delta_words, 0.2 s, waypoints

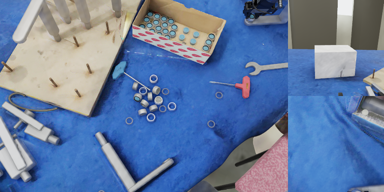R 345 702 552, 1 97 25, 100 -1 0, 22. L -358 539 -66, -48 27 83, 86 -4 51, 63. Camera 742, 0 93 37, 100 0 0

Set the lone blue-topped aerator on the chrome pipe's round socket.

R down 4 close 22
